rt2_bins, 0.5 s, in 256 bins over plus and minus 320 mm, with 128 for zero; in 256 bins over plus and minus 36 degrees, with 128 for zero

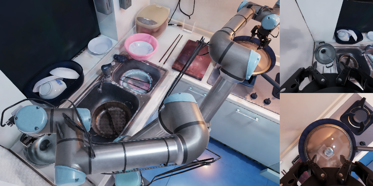R -204 -945 459, 4 -7 -100, -75 65 -7, 88. L 373 284 597, 45 -1 -89, 2 -100 2, 88. Camera -127 299 1315, 32 -46 -83, -82 -57 0

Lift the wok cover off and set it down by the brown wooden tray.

0 127 127 121 128 128 128 0 128 128 128 128 128 128 0
